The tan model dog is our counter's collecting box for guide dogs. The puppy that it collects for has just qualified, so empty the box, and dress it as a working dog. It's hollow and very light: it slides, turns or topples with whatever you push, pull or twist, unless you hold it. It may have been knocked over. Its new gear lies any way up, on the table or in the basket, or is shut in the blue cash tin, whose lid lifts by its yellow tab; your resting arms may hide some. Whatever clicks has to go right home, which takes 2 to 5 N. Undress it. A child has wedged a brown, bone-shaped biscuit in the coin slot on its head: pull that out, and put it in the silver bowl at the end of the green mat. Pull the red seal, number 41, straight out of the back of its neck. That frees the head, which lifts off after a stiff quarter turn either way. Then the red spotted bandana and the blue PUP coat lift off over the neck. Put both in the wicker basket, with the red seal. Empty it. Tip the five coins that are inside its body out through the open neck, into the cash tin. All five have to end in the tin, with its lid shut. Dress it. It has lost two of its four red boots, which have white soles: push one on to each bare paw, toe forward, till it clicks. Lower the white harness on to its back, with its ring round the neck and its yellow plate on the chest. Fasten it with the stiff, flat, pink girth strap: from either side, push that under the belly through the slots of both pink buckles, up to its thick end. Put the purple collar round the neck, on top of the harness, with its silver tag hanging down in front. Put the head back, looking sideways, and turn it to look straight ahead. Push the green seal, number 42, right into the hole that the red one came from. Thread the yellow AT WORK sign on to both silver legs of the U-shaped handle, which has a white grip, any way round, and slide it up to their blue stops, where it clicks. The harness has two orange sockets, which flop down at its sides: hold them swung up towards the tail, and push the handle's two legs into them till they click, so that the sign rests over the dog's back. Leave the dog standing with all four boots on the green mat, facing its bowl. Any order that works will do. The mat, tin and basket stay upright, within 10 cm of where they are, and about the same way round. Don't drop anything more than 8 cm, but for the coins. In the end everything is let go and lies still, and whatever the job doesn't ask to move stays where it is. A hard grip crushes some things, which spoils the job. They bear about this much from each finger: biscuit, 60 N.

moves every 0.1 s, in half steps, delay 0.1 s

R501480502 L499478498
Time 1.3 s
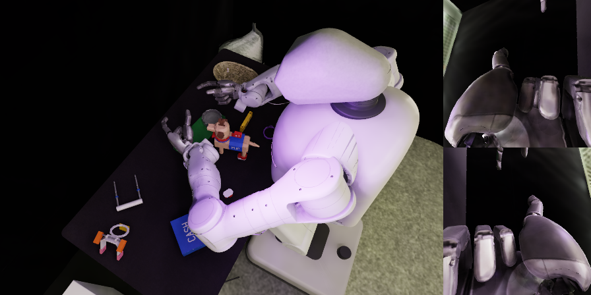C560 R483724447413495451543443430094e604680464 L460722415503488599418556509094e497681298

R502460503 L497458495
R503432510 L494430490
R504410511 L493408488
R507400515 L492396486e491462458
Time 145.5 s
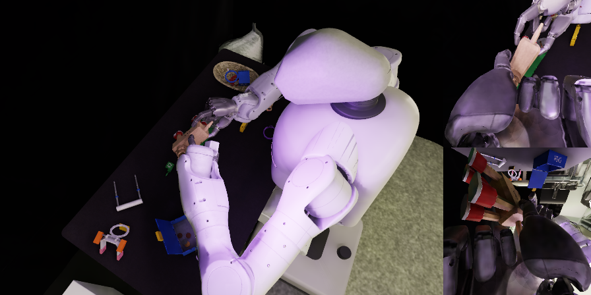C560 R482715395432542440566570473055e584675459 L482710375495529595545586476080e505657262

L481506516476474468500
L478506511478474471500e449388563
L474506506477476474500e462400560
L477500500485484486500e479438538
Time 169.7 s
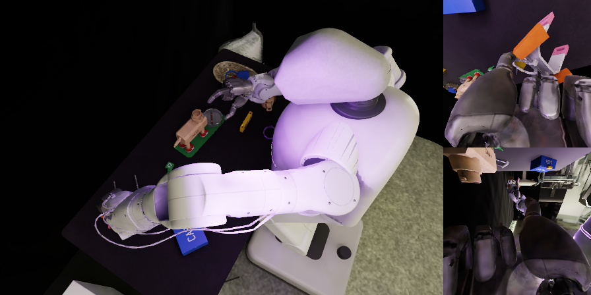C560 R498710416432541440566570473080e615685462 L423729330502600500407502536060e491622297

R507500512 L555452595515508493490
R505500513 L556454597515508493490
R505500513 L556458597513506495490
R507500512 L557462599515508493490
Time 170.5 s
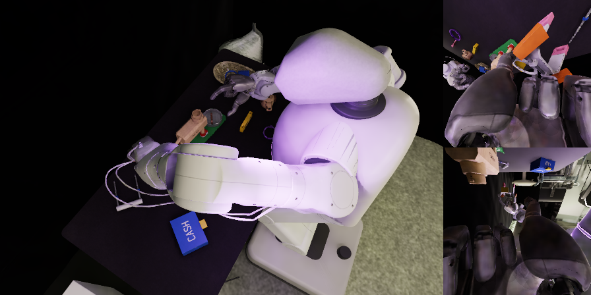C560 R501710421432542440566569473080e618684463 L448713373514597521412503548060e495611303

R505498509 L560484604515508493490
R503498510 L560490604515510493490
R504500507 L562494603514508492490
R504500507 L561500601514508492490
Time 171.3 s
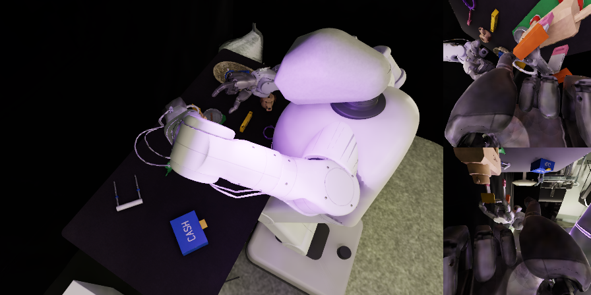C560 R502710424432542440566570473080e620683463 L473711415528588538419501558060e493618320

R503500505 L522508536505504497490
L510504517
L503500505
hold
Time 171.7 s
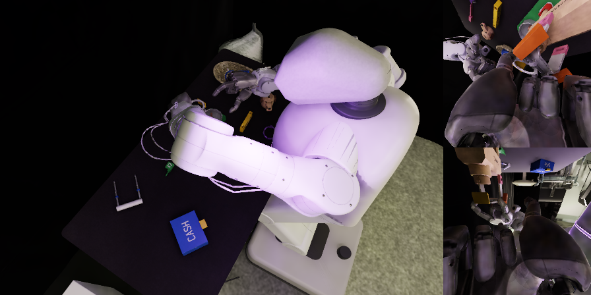C560 R502710424432542440566570473080e620683463 L475712419529587539420500560060e492621324

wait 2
L497514499
L494526501499498498490
L496532500
L500534500
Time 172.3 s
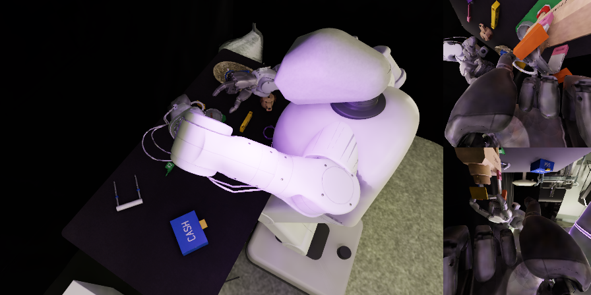C560 R502710424432542440566570473080e620683463 L474717419530587539419501559060e492624326

L500534500
L500534500
L500532500
L502528499
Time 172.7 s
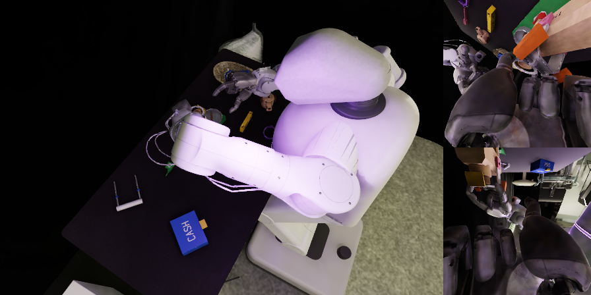C560 R502710424432542440566570473080e620683463 L475724419530587539419501559060e491628328

L500516500
L500504500
hold
hold
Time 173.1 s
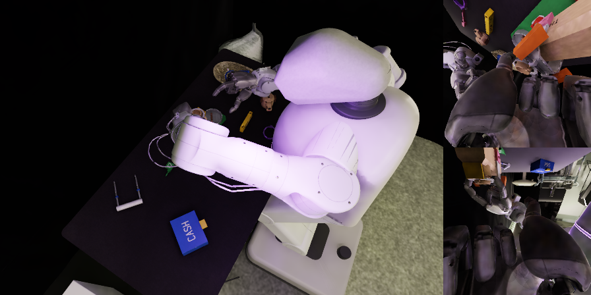C560 R502710424432542440566570473080e620683463 L475726419530587539419501559060e490630329

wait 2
L500506500
L500514500
L502516499
L500516500
L500516500
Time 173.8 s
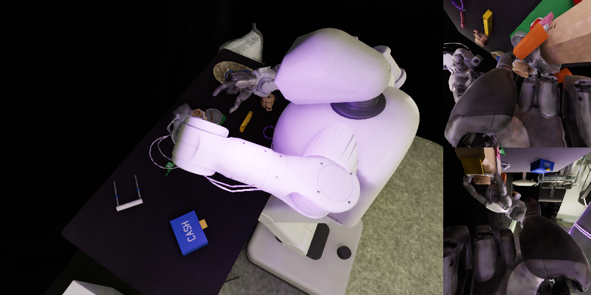C560 R502710424432542440566570473080e620683463 L475729419530587539419501559060e490632329

L502514499
L500510500
L500508500
L501504502
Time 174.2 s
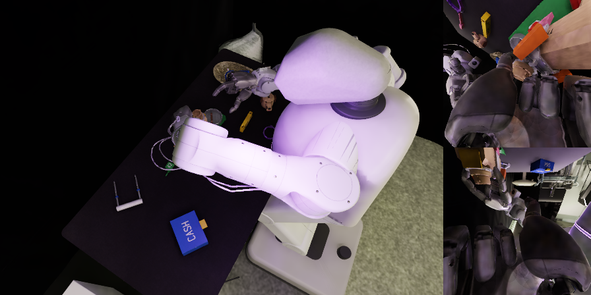C560 R502710424432542440566570473080e620683463 L475731419530587539419501559060e490634330

L501502502
hold
hold
hold
L500500500501502502521
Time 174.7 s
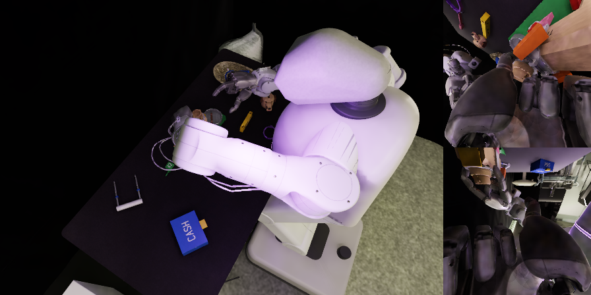C560 R502710425432542440566570473080e620683463 L475732419530587539419501559060e490634330

L500500500501502502521
R514510501503496493500 L499498498500500500513
R526520501506494487500 L498496497
R541534503510490478500 L497492495
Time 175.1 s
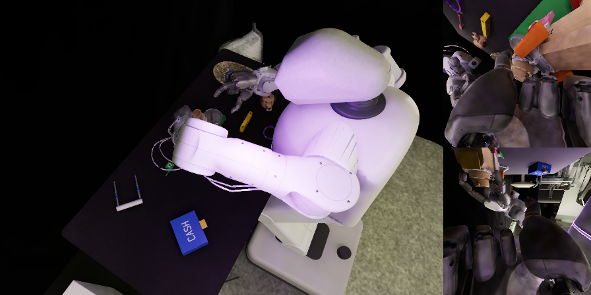C560 R505712425435546439570567476080e622681464 L475731419529587539419500559077e490634330

R556546504515486470500 L497492495
R569552506519482465500 L497490495
R575558504520480463500 L496488493
R576560506519480461500 L496488493
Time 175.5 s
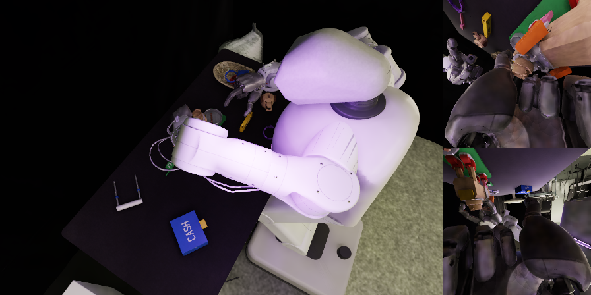C560 R520724425459568440588548494080e628674466 L474729418529587539419500559077e490632329

R578562505520480460500 L496490493
R578560505520480460505 L494490494
R576560506519480461505 L497490495
R573558505520480463500 L497490495
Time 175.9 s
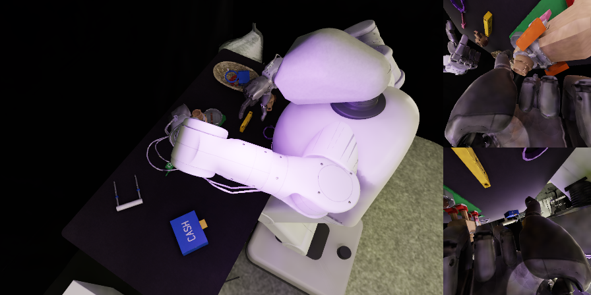C560 R537737426492585447597518514084e631669467 L473726417530587539419500559077e490630327

R573558505520480463500e492486507 L497492495
R560546503514484468500e488488507 L497492495
R546536503513488476500 L497492495
R533528501510492482500 L498494497
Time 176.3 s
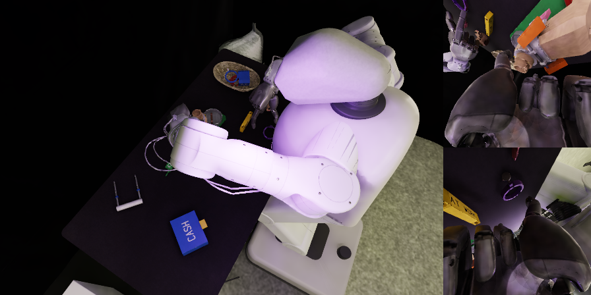C560 R551748427519589459596491526084e630668468 L472725416529587539419500559077e490629326

R523520500506494487500 L498494497
R512510500503496493500 L498496497
R502502499
hold
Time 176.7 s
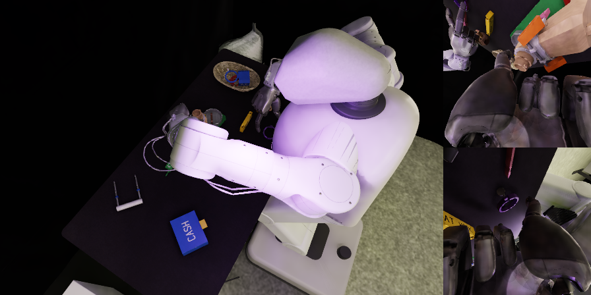C560 R554750427525589462595485528084e629668468 L472724416529587539419500559077e490628325

hold
R504518495
R510536489
R509534488
R505526490
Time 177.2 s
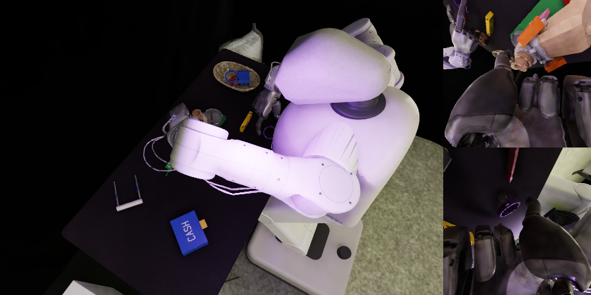C560 R555756426526589462595485529084e628670468 L472724416529587539420500559077e490628325

R504518491500500500488
R503512493500500500488
R501506497
Re493492504
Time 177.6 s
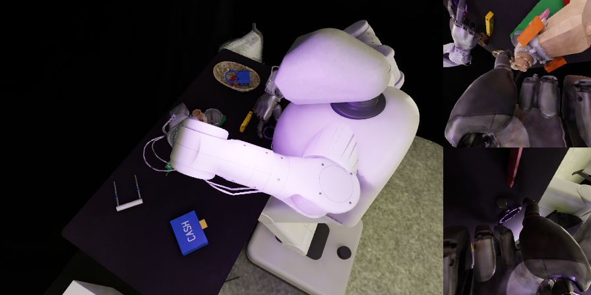C560 R556758424526589462595485529074e627671467 L472724416529587539420500559077e490628325

R498500501501500502470e493492504
R497498502501500502470
R500500500500500500490
R500500500500500500490
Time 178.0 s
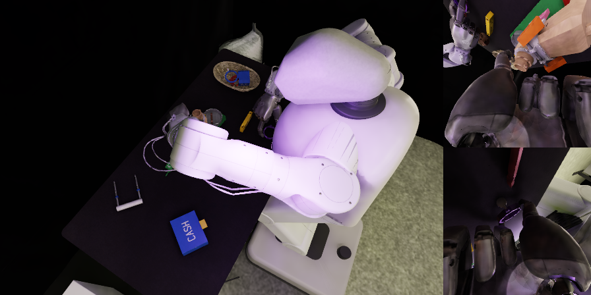C560 R556758424526589462595485529056e627670468 L472724416529587539420500559077e490628325

R500500500500500500490
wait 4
R500478500 L498496497
R498458501 L496492493
R483450506501506502490 L493488488
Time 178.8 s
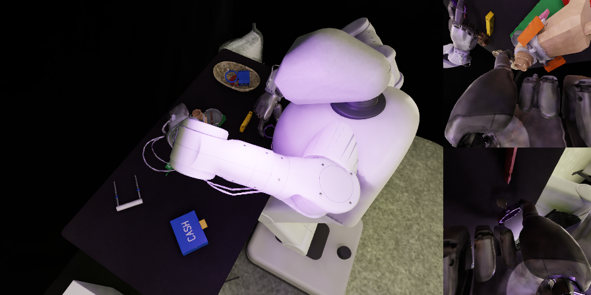C560 R556754424525589462595485529056e628668468 L472723415529587539420500559077e490627324

R467448508500510504490 L492486484
R443442513502516508490 L490484480
R422436518503520510490 L488482477
R410438521503524510490 L485484472
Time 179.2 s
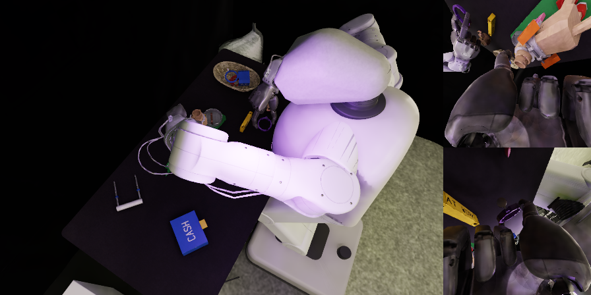C560 R544741427516590460598490517056e627666469 L470720411529587539420500559077e490625320

R401440522502526511490 L484488470
R394452522499526510490 L484494470
R389462520498526508490e441506503 L484496470
R388462516495522508490e431506502 L484502470
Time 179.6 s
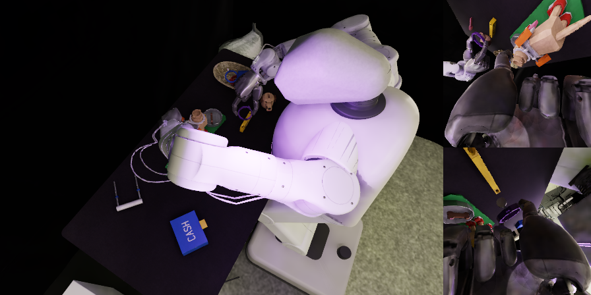C560 R521730432501591458600497497056e619667469 L466718404529587539420500559077e490623316

R386458512493520509490 L483506471
R388456500490514506490 L484510473
R392454490486508504490 L486514473
R409462480483502503490 L489514478
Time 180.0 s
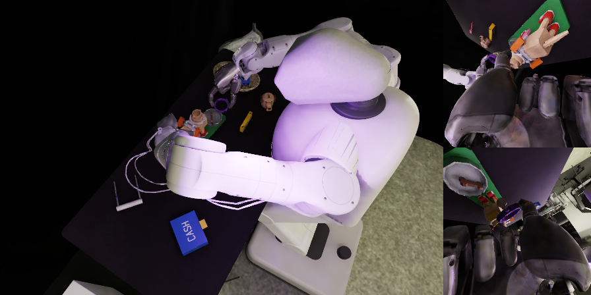C560 R496721433492587452599501485056e603669468 L463720398530587539420500560077e490624312

R423472472482498501490 L490514483
R435496469482496501490 L492514486
R442514465482494501490 L493512488
R456520470486494499490 L494510490
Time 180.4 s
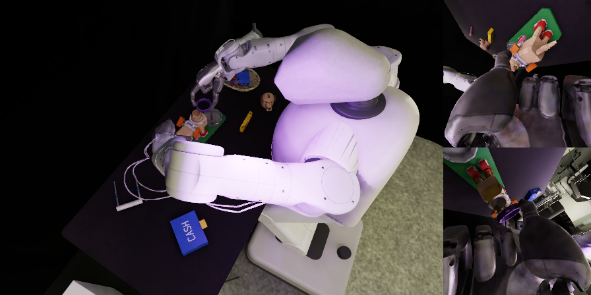C560 R481720427492580440599500487056e589672463 L461723395530587539420500560077e489625311

R471516475488494500490 L495510491
R487510489494498501490 L497506495
R497502495
hold
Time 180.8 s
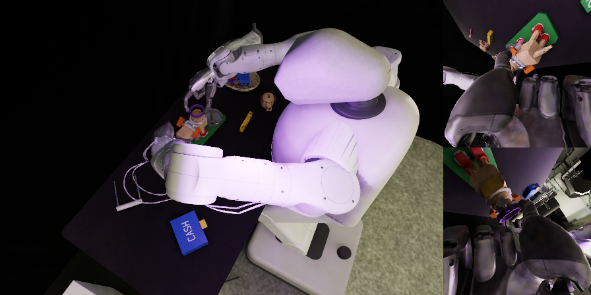C560 R478722424493577436599500489056e582675459 L461724394530587539420501559077e489626310

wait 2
R499510498
R498518497498504501490
R501522497
R500520500
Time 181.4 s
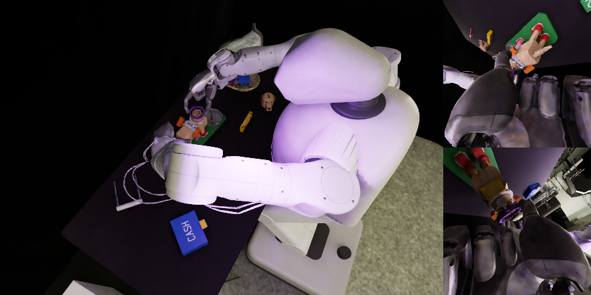C560 R477725424491576436599500487056e582676458 L461724394529587539420500559077e489626310

R501510497
hold
hold
hold
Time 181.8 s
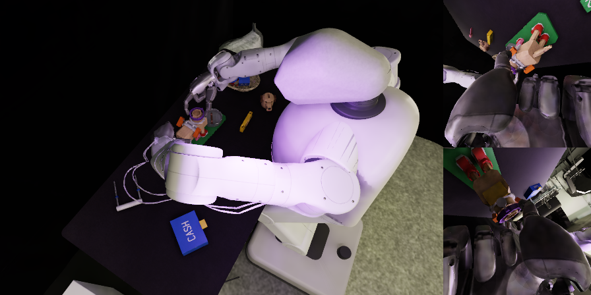C560 R477726424492576436599500487056e582677457 L461724394529587539420500559077e489626310

hold
R500508500
R500516500503498498490
R500518500
R500516500
R501514497
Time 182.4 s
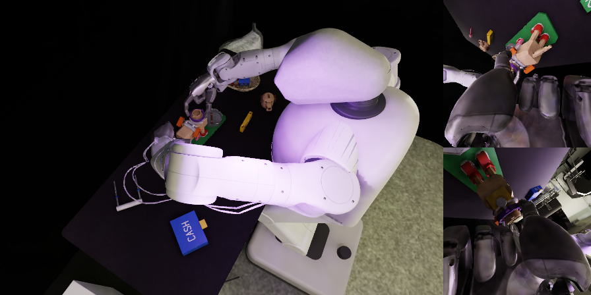C560 R477730424493577437599499488056e581677457 L461724394529587539420500559077e489626310

R501510497
R500504500
hold
hold
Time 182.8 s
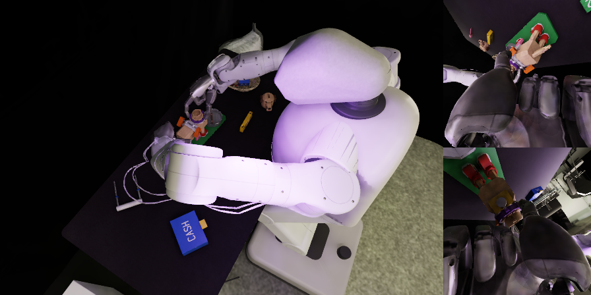C560 R477731424493577437599500488056e581678456 L461724394529587539420500559077e489626310

hold
R499500498500500500521
R499500498500500500521
R503484512500500500513
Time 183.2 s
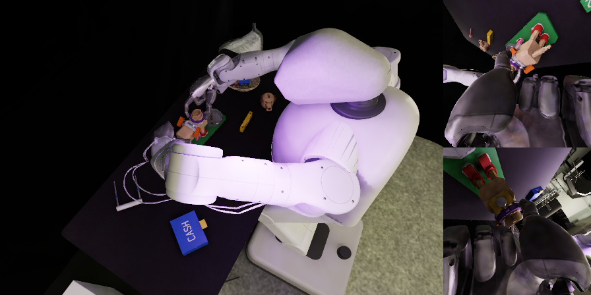C560 R477731424493577437599500488070e581677457 L461724394529587539420500559077e489626310

R504468526
R511456533503500501500
R520452533507500500500
R536460532516502500500
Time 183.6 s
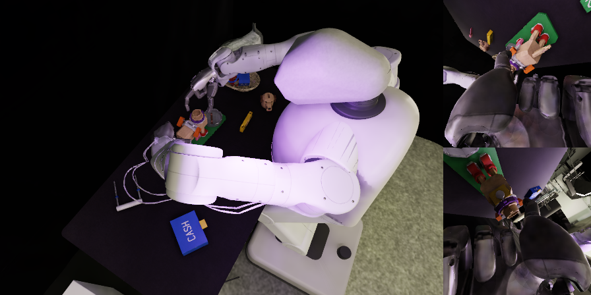C560 R480722430493579439599500488072e585674461 L461724394529587539420500559077e489626310

R550470529521504499500
R546482526516504500500
R537492520512502500500
R535498516509502499496
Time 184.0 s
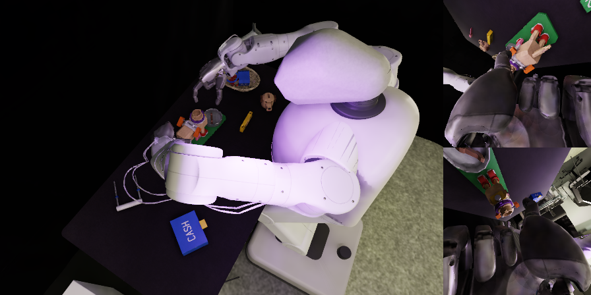C560 R489718435492586450599502487072e596669466 L461724394529587539420500559077e489626310

R535500516506504499500
R537502515506504499500
R537502515507504500500
R537504515506504499494
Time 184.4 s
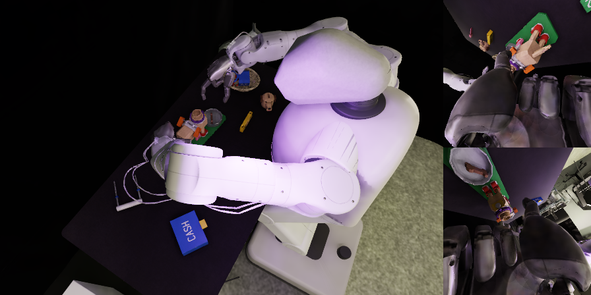C560 R497718438491589454599502484071e604667469 L461724394529587539420500559077e489626310

R537508515504504500494
R533508513504504500495
R531508512503506501500
R533510513503506501500
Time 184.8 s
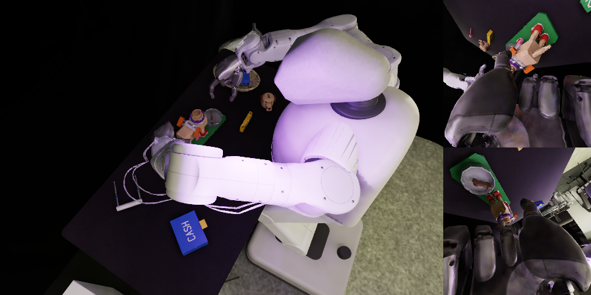C560 R505720441489590457598503481061e612666470 L461724394529587539420500559077e489626310

R538512512503506498500
R538512512502506499500
R538512512503506501500
R538514512503506501493
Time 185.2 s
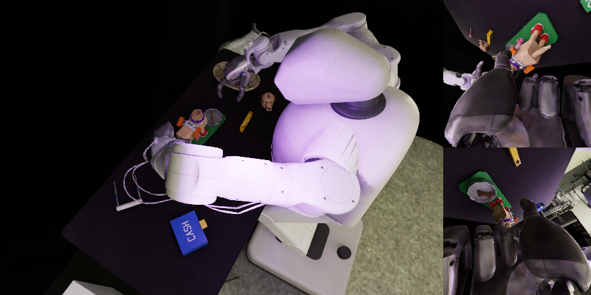C560 R513722443488591460597503477061e620664470 L461724394529587539420500559077e489626310

R535512512502504499493
R537514511502506499495
R541516510503508501500
R548520513502508499500
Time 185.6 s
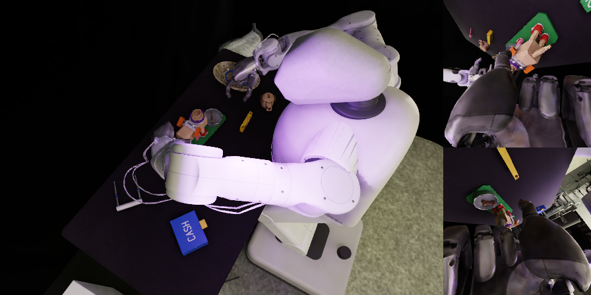C560 R521726445486591462596503473051e628662470 L461724394529587539420500559077e489626310

R550520514500508500500
R548520513501508502500
R547520512503510501500
R548520511502510499493
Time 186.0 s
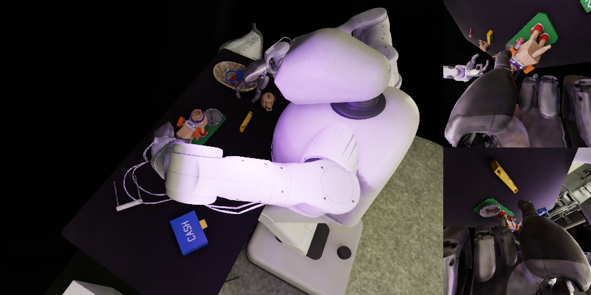C560 R532730448484592464594504467051e637658468 L461724394529587539420500559077e489626310

R551520511502508499493
R551522511503510501495
R551522511501510502500
R561524512501512502500
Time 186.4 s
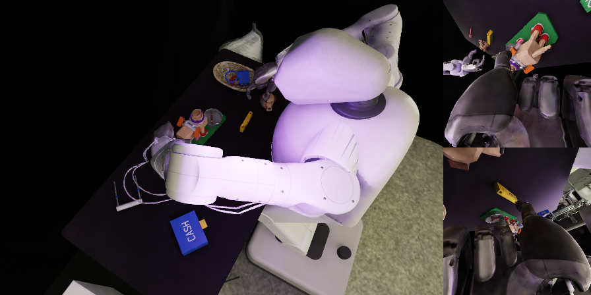C560 R543735451481592466592504460041e645654466 L461724394529587539420500559077e489626310

R570526512503514501500
R588532515504516500500
R604538517504518500500
R610538516504522500500
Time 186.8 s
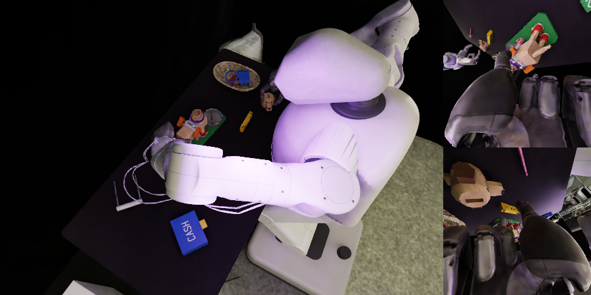C560 R562742453476593471586506450041e653647462 L461724394529587539420500559077e489626310

R609534514507522500500
R591530511507516500500
R571526506505514501500
R551520504503510501500
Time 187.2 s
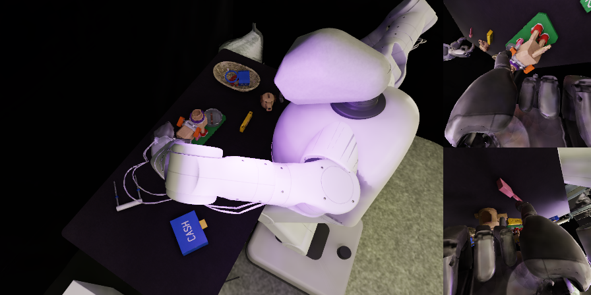C560 R581748456472594479579510439041e657641459 L461724394529587539420500559077e489626310

R538516505502506499500
R518508503
R504500500
hold
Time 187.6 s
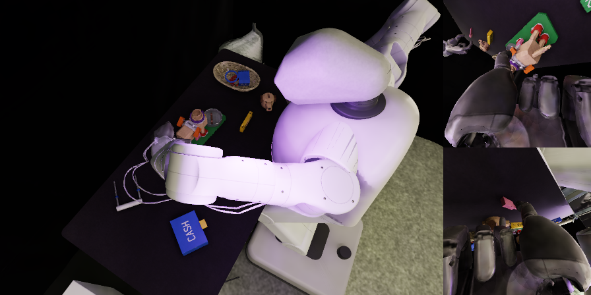C560 R586750456472594481577510437041e657641459 L461724394529587539420500559077e489626310

hold
hold
R493516500503500501500
R487532498504498500500
R489532493
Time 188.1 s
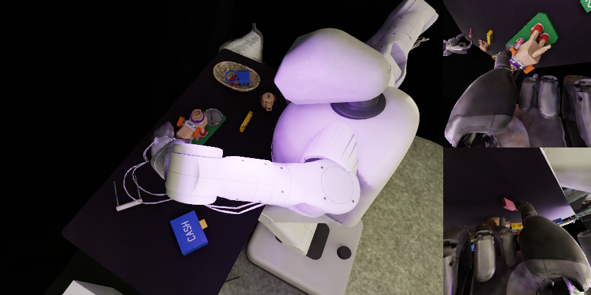C560 R585754456472594482578511438041e656643460 L461724394529587539420500559077e489626310

R491526493
R493520497500500500485
R496514498500500500485
R499506498
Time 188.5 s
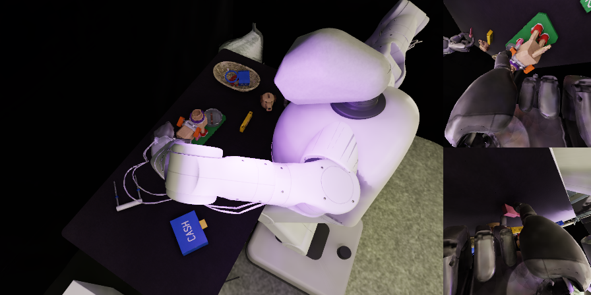C560 R584758455472594482578511438025e654647461 L461724394529587539420500559077e489626310

hold
R500500500501500502476
R499500498501500502476
R499500498500500500494
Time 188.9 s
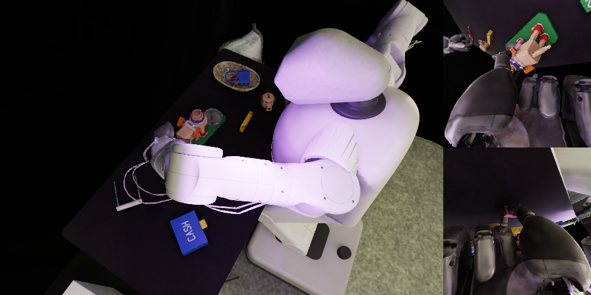C560 R584758455472594483578512438008e653648462 L461724394529587539420500559077e489626310

R500500500500500500494
R500500500500500500494
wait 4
R500484500
R500468500
